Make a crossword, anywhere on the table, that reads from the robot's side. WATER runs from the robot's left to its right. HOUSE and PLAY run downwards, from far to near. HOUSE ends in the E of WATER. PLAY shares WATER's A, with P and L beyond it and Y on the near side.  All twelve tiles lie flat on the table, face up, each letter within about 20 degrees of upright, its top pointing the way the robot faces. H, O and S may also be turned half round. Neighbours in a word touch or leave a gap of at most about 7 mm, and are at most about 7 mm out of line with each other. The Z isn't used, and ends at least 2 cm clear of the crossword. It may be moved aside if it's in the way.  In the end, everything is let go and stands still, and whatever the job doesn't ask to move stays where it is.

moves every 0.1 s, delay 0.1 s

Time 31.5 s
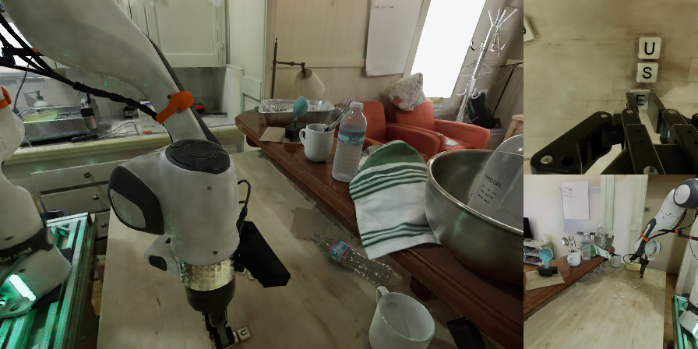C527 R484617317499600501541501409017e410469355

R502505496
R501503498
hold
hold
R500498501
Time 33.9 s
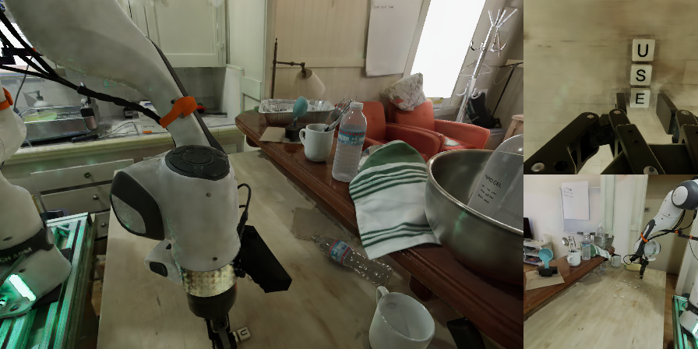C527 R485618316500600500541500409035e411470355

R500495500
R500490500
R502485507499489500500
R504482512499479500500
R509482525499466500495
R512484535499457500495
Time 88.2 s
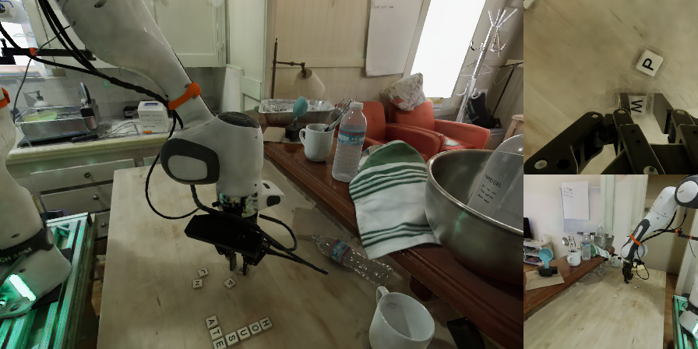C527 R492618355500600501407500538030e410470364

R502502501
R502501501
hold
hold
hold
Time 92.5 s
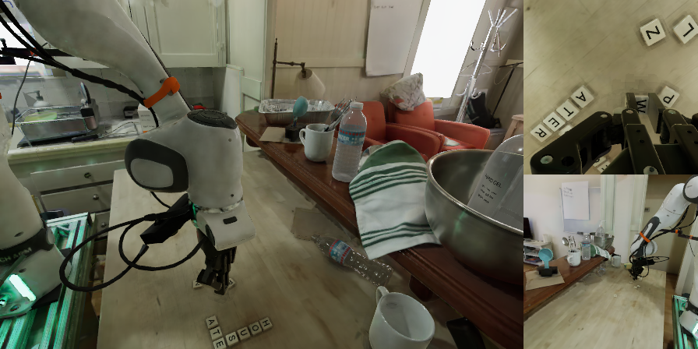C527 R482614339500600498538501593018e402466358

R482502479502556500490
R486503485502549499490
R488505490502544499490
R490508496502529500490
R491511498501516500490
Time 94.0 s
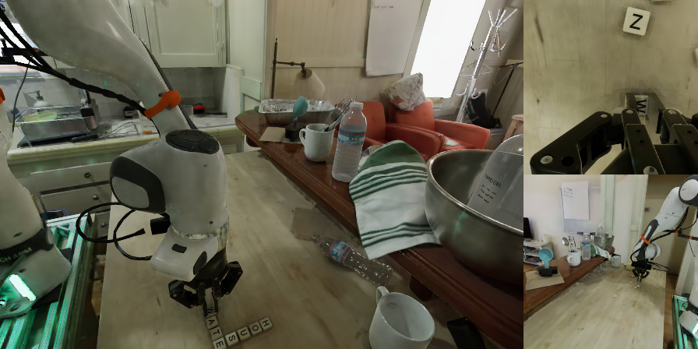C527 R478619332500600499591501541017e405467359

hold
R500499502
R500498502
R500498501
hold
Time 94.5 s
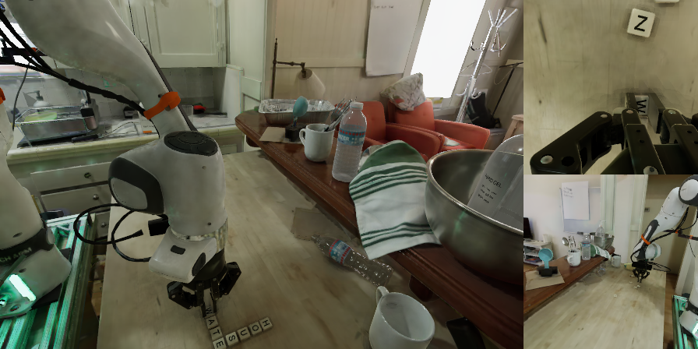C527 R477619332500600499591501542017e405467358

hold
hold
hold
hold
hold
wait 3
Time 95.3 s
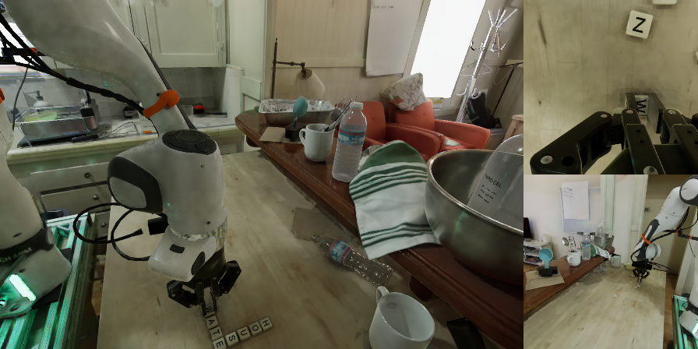C527 R477619333500600500591500541017e405467358

hold
R500500499500500500518
R500500499500500500518
R500500499500500500518
R500500499500500500517
R500500500500500500508
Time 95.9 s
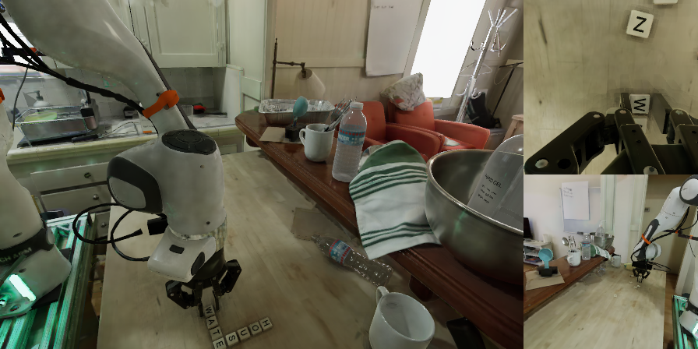C527 R477619333500600500591500542032e404467358

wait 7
R500495500
R500490500
R498483508
R494478518500499501500
R488479537501499501494
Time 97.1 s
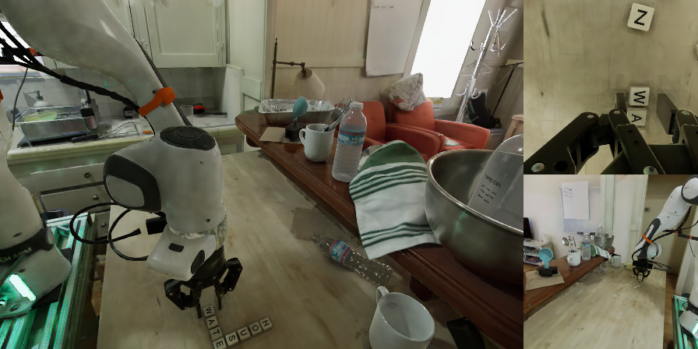C527 R477616332501600499590500543036e402466356

R483482551502499501494
R480491558
R478497559501499501500
R481505548
R486511537
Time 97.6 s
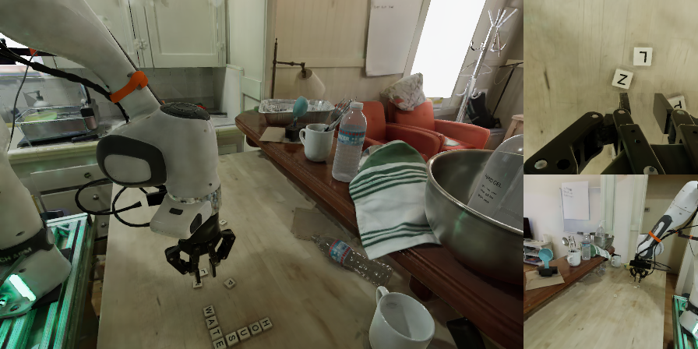C527 R473612349500600501589499546030e392463352

R492512521
R497512511
R500510504
R502508502
R503507501
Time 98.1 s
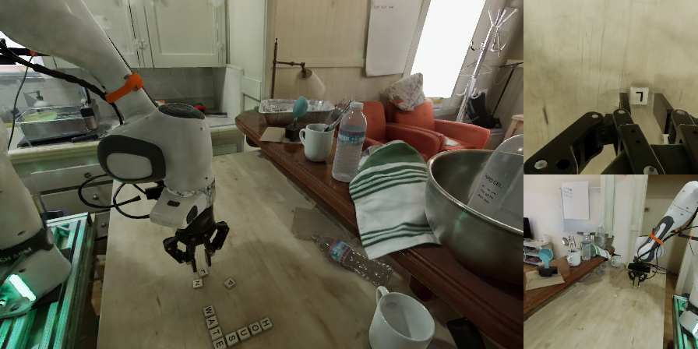C527 R470614356500600502588499547030e392463352

R503507501
R503507501
R503507501
R502506501
R503504501
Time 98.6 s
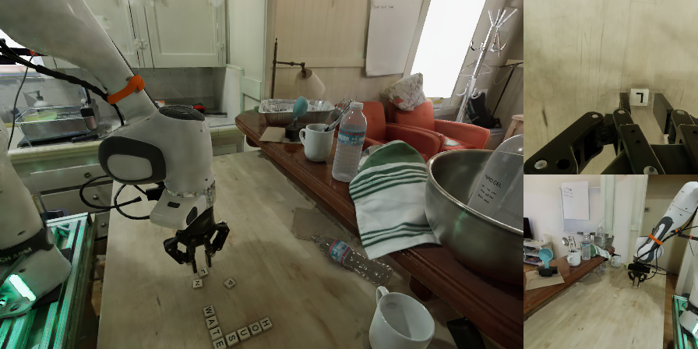C527 R470615356500600501589499546030e393463353

R503502500
R504500500
R503498499
R502498500
hold
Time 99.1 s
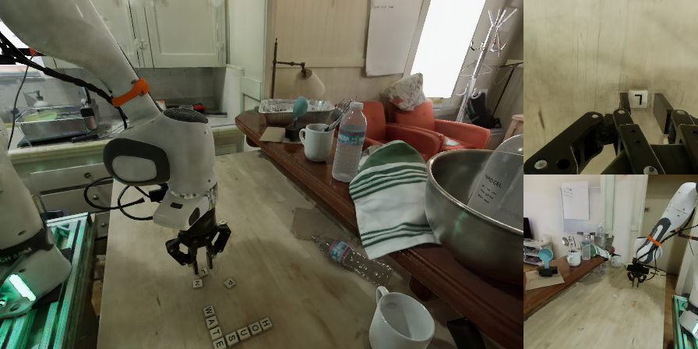C527 R470616356500600499589500545030e395464355

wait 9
R499502500
R499505500
R499507500
R499510500
R499510499
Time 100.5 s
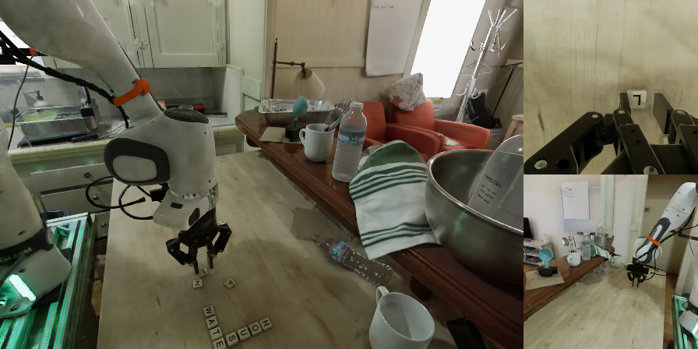C527 R470616356500600500590500544030e395464356

R500510498499497499500
R502508497499497499500
R503506496499497498500
R504505496499497498500
R505504496499498498500
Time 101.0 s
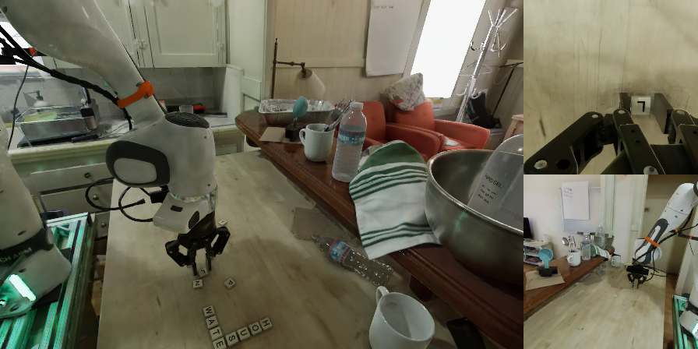C527 R469618357498600500590501544030e397464357

R504504496
R503504496
R502503497
R501502498
hold
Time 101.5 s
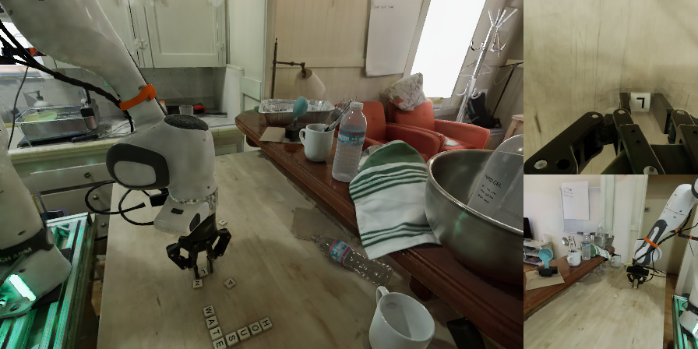C527 R470619355500600499589500546030e398464358

hold
hold
hold
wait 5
R500499501501500500471
R500499501501500500471
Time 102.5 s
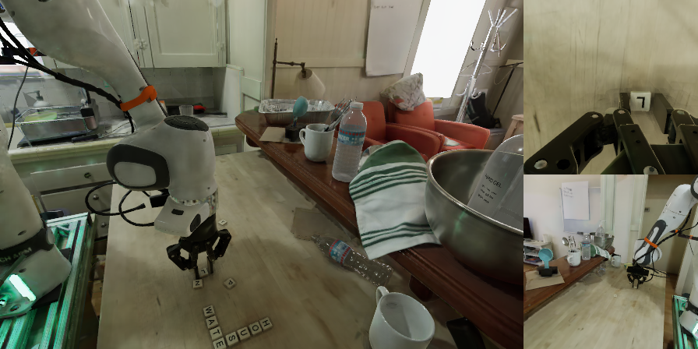C527 R470619355500600499589500546028e398465358

R500499501501500500473
R499499501500500500483
R499499501500499500483
R499499500500499500483
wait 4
R499494500
R499489500
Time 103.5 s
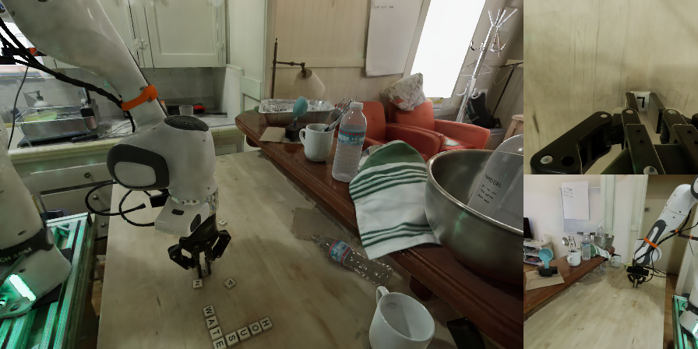C527 R471619356500600500588500547018e398465358

R503485496500490500490
R505482493501479501490
R513482484501465501490
R519483476501455502490
R525488465500449502490
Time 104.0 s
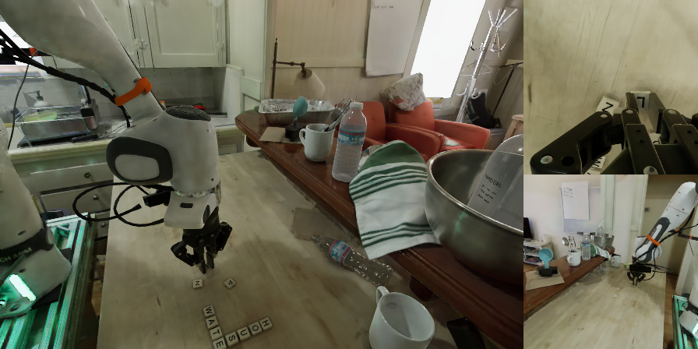C527 R473615354501600500574499568018e395464355

R528492459500447502490
R527499454499446502490
R525505452498447502490
R518509462498461502490
R514512466497462502490
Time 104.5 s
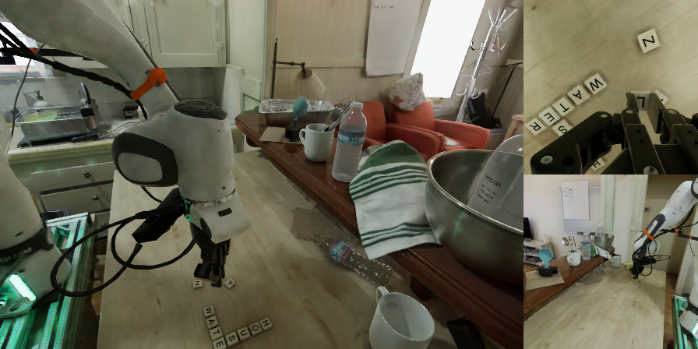C527 R482610340502600502516498599018e398464355

R511514469498459502490
R509516474498459502490
R508518476498462502490
R506519484498475502490
R505520490499486502490
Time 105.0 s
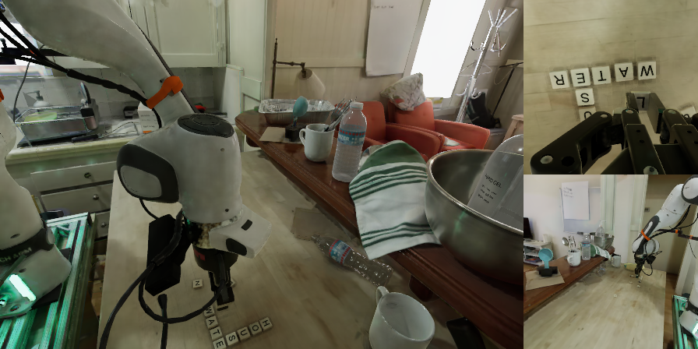C527 R484613330502600501467500594018e404467356

R505519495499494501490
R506517496
R506514495
R506512494
R506510494
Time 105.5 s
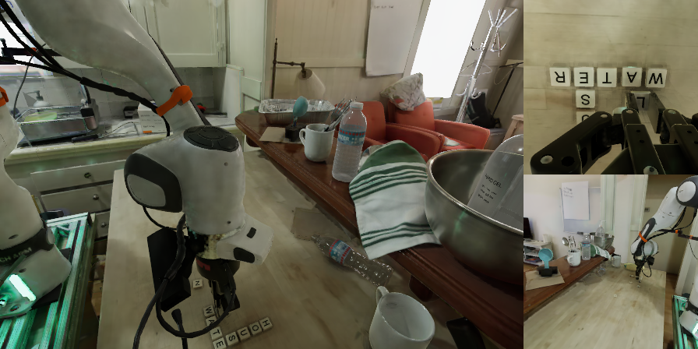C527 R484617330500600501458499591018e408468358

R505508494
R505507495
R505507495
R504507495
R503506496
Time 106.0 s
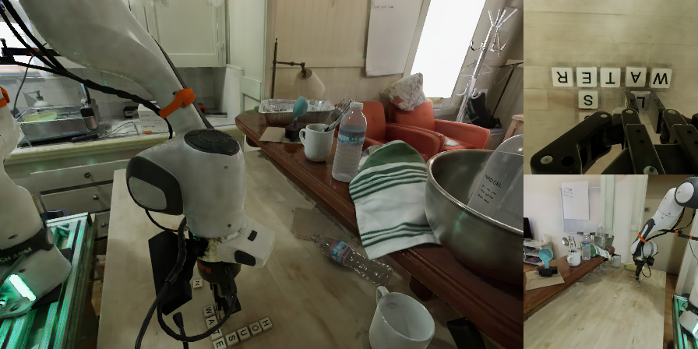C527 R485618329500600501458499591018e409469358

R502503498
hold
hold
R500498501
R499498501
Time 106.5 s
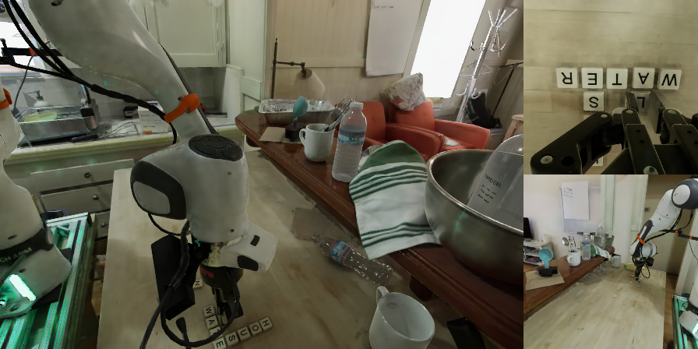C527 R486619328500600500458500591018e411470359

R499498501
R499498501
R499498501
R499498501
R499498501
R499498501
R499498501500500500518
R499498501500500500518
R499499501500500500518
R498499501500500500510
R498499501
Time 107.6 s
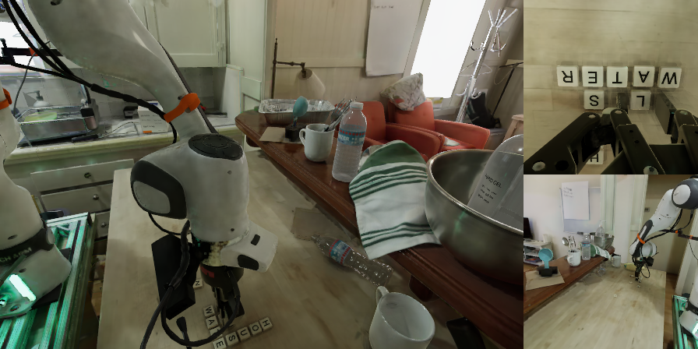C527 R486619328500600500458500591035e411470359

R498500501
R497500501
R497500501
R497500501
R498500500
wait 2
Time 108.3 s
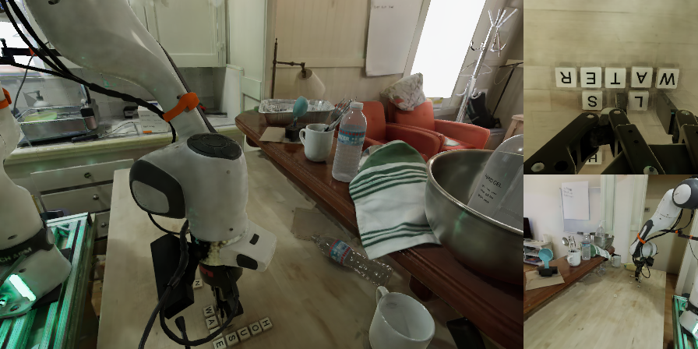C527 R485619328500600500458500591036e411470359

R500495500
R500490500
R496484508500494500500
R490479517501487501500
R482479534502478501495
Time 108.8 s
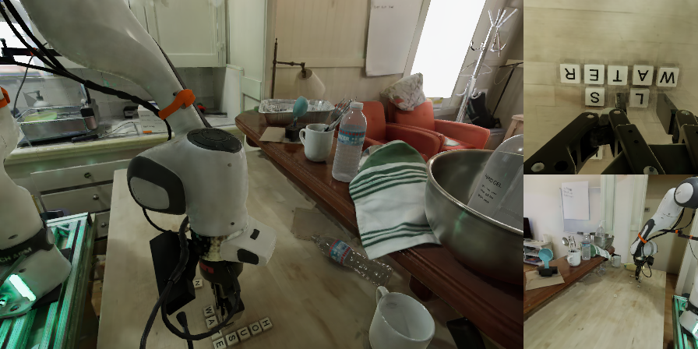C527 R485616328501600498455502589036e408469358

R476480546502472501495
R471485561502470500500
R468489571502470500500
R471493578503479500500
R475495580502489500500
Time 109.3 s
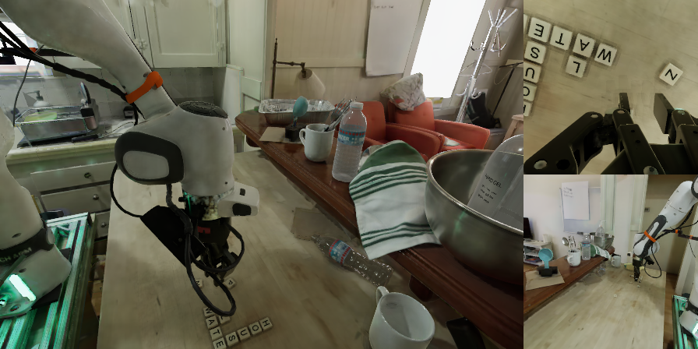C527 R477611350500600499426500567030e396464355

R483497580501496500500
R489498579
R497501578
R502503577
R508508569
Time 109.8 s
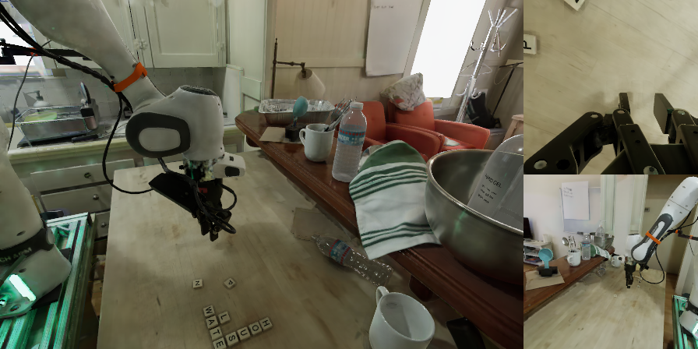C527 R471610378500600500423500564030e392463358

R514513562
R516520547
R517526536
R515527522
R513526513
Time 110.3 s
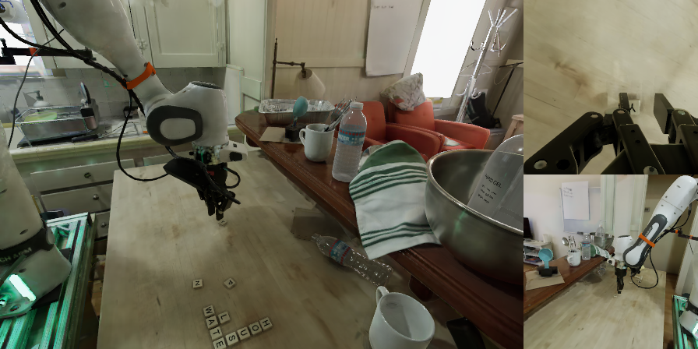C527 R473611398501600501423500563030e396464366

R511523508
R509519506
R508515506
R508513506
R508511506
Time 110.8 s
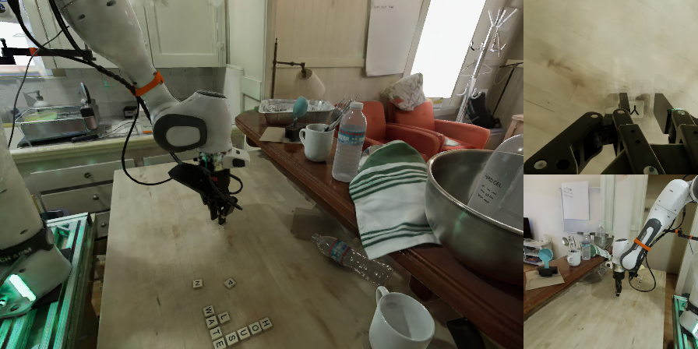C527 R474616399500600499423500564030e400466370

R508510506
R508510506
R508509506
R507509505
R506507502
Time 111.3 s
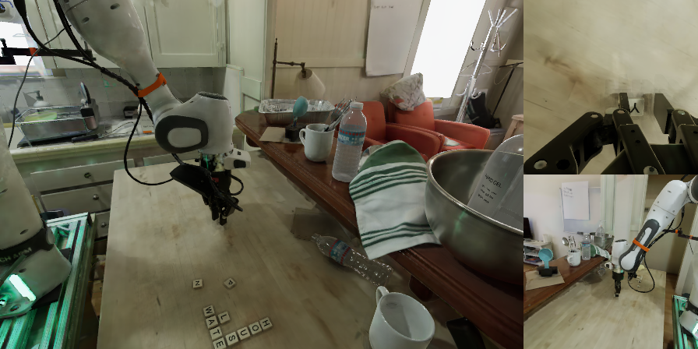C527 R475617400500600500424500565030e401467371

R504504500
R502501498
R500498498
R499497499
R498497500
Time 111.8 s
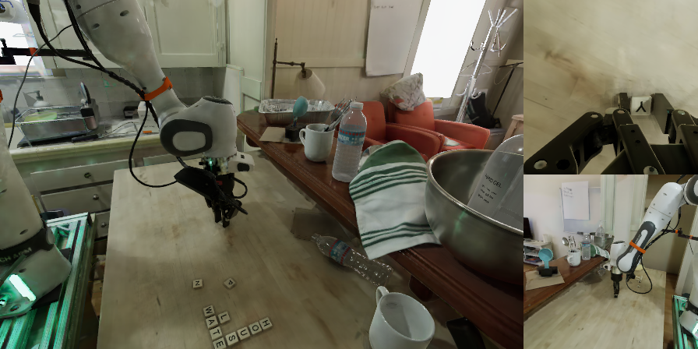C527 R476620400500600499424500565030e404468374

R498497500
R498497500
R498497500
R498497500
R498497500
R498498500
R497498499
R497499499
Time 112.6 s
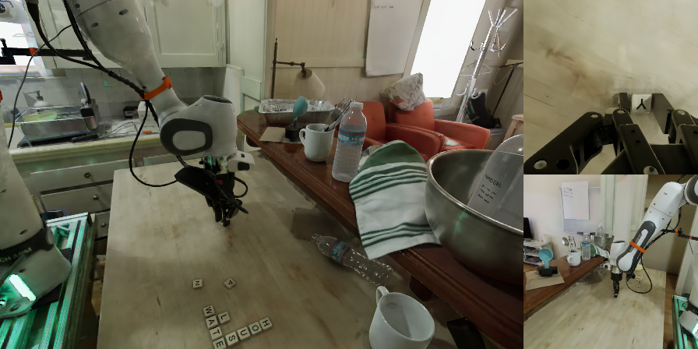C527 R477619400500600500424500565030e403468373

R496500499
R497500499
R498500499
hold
hold
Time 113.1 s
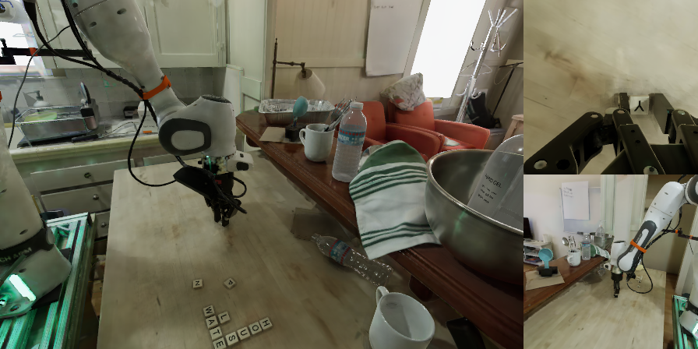C527 R476619400500600500424500565030e403468373

hold
R499501499
R498502499500499500500
R498502499
hold
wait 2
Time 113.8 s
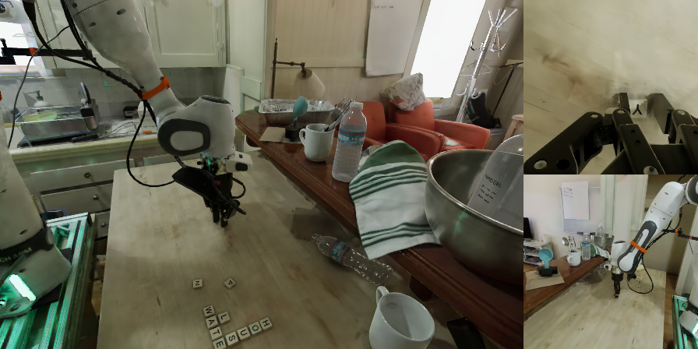C527 R475619400499600500423500564030e403468373

hold
R501500500500500499470
R501500500500500499470
R501500500500500499473
R500500500500500500482
R500500500500500500483
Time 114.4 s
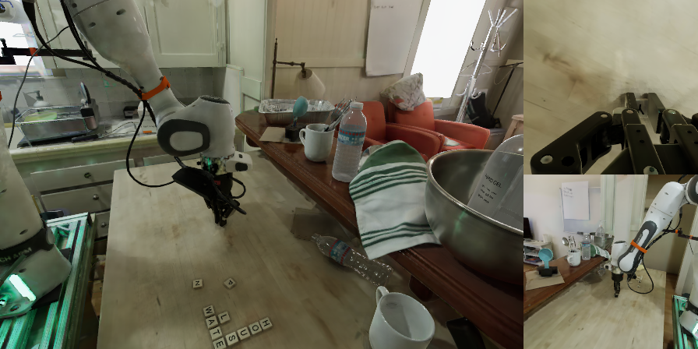C527 R475619400500600500423500564017e403468373

R500500500500500500483
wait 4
R500495500
R500490500
R500483491500502500490
R499478480500505501490
R497478461499509501490
R496479446499512501490
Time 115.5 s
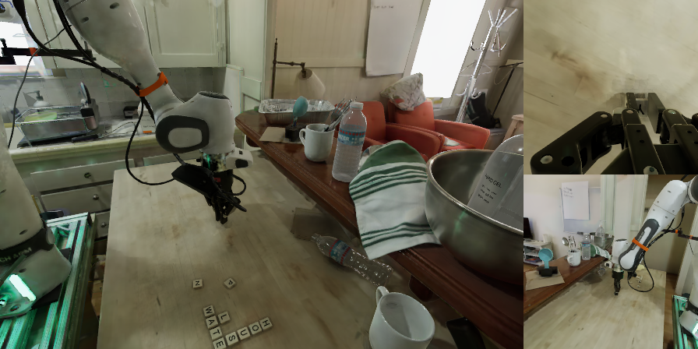C527 R476615397501600501425500566017e400466368

R495484430499513501490
R494488421499513502490
R493492416499513502490
R493495416499513502490
R494496416500512502490
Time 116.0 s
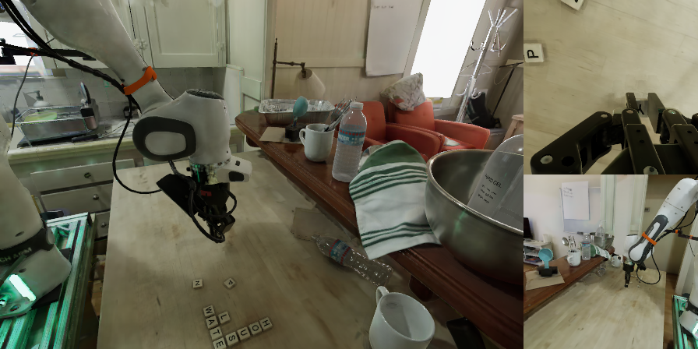C527 R476611368502600500437501578017e394464358

R495497417500511502490
R496499418500511502490
R497500419499511502490
R498504427499511502490
R500507435499510502490
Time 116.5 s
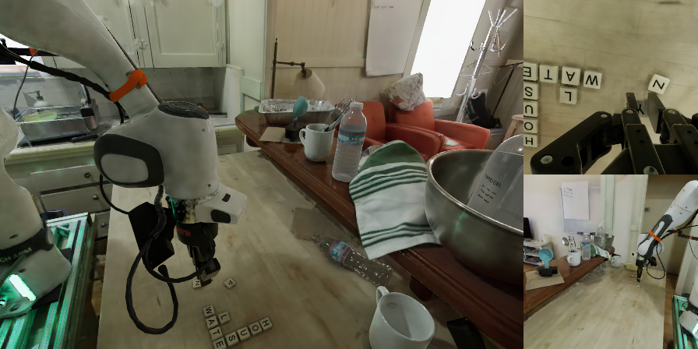C527 R473611340501600501449500586017e392463352

R503512449499509501490
R506517459499508502490
R508519472498505502490
R509520481497503502490
R510517487497501501490
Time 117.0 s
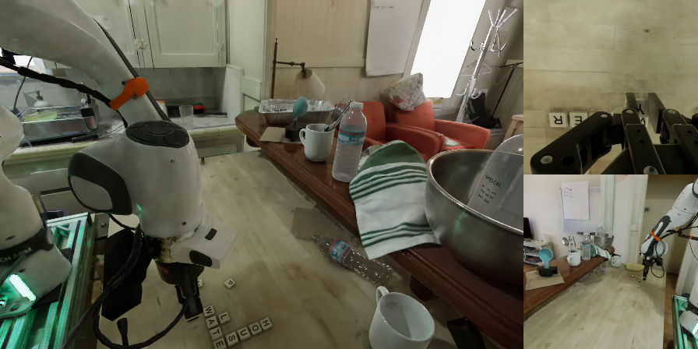C527 R471614326501600503458498591017e395464350

R510515490497501501490
R510511492
R510509492
R510506492
R510505493
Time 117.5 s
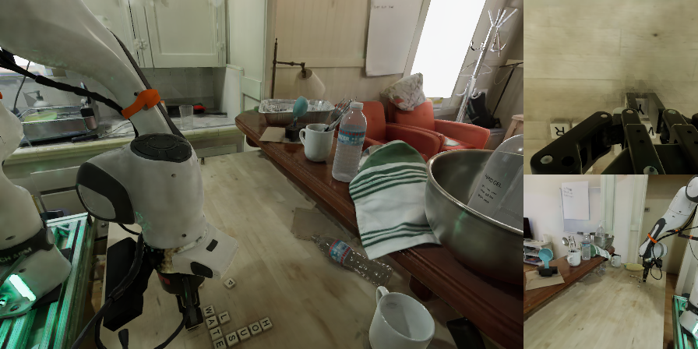C527 R471618325501600502459499591017e400465352

R510504493
R510504493
R508504493
R505503495
R503502498
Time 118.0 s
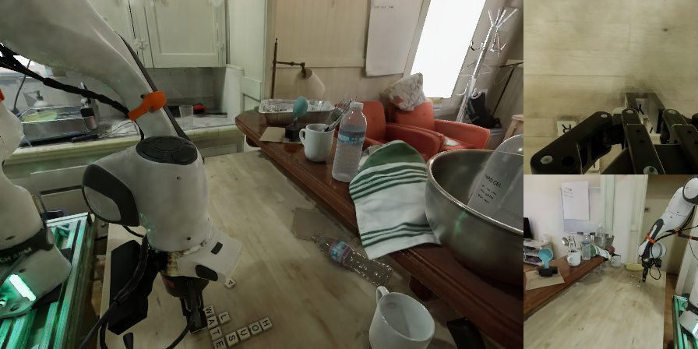C527 R473618323501600501459500591017e402466353

R501501500
hold
R499498502
R499499502
R499499502
R499499502
R499499502
R499499502
R499499502
R499499502
R499499501500500500518
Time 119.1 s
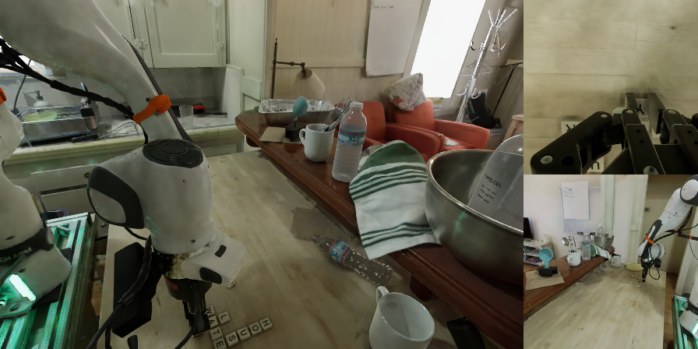C527 R473619322500600500459500591017e404467354

R498499501500500500518
R498499501500500500518
R498499500500500500510
R498499500
R498499500
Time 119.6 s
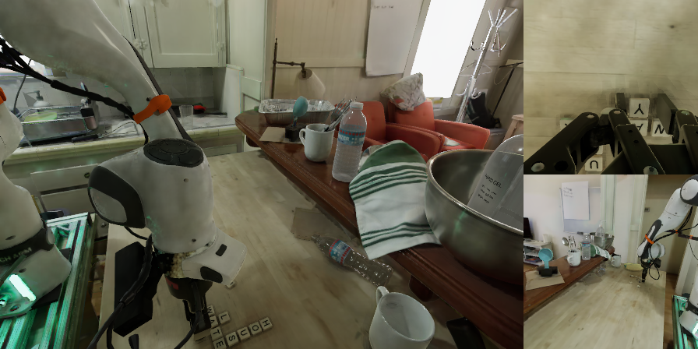C527 R473619323500600500459500591036e404467354

R498499500
R499498500
R499498500
hold
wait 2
R500495500
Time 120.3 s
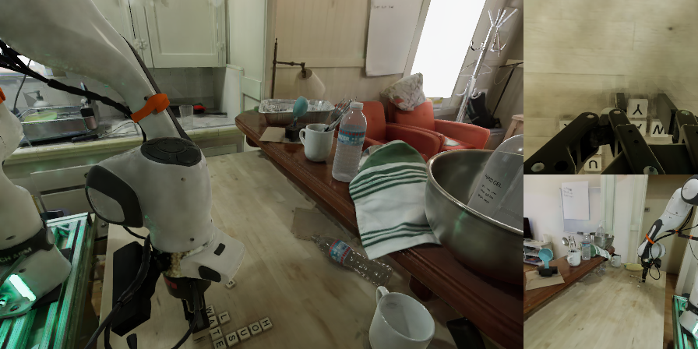C527 R473619323500600500458500591036e403466354

R500490500
R501486507501512500500
R501483515501524500500
R504484529501538500495
R507486539501547500495
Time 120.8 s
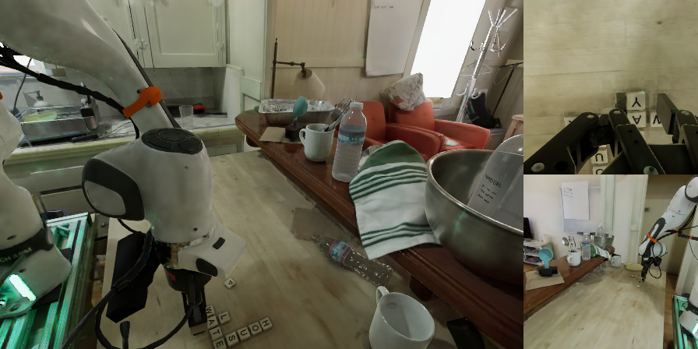C527 R474615324501600499471501596035e400465353

R514491547502552501500
R520496551501555501500
R524502546501554501500
R529506540500553502500
R527512527500547502500
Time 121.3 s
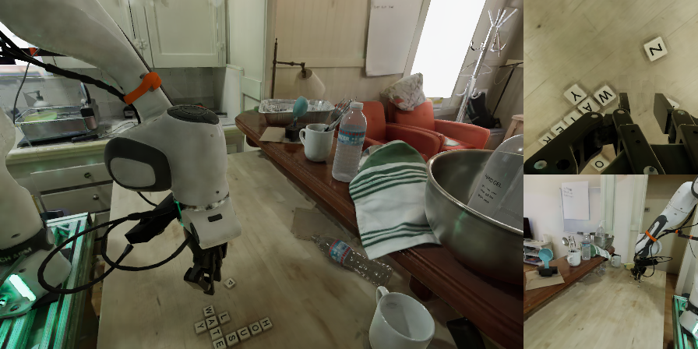C527 R479611342502600500535499594030e397464354

R525518517499542503500
R518522507499528503500
R513523502499517503500
R510521499498508503500
R509518498498504502500
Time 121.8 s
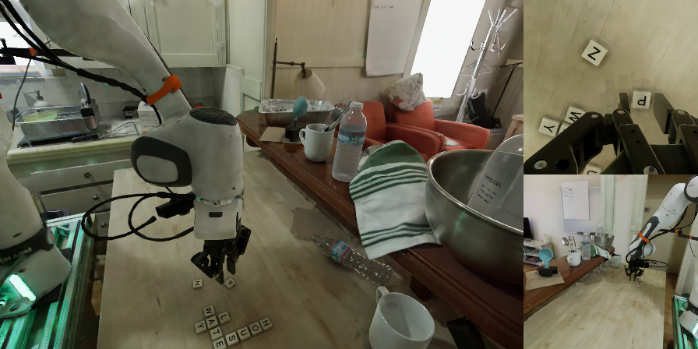C527 R484614348501600501569498572030e403466359

R509515499499503501500
R509513500
R509511499
R509510499
R509510498
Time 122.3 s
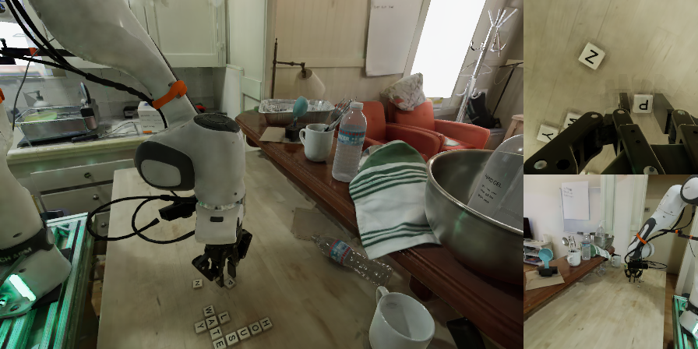C527 R484616348500600501571499570030e405467361

R509509498
R508509498
R505507497
R503504498
R501501498
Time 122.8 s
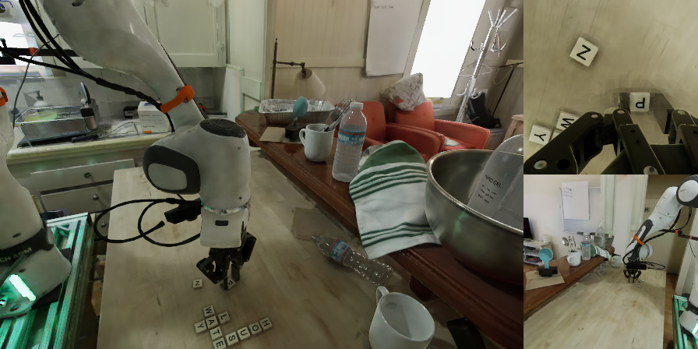C527 R486619348500600500572500569030e408469363

hold
R499497501
R498498501
R498498502
R498498502
R498498502
R498498502
R498498502
R498498502
R498498501500500500470
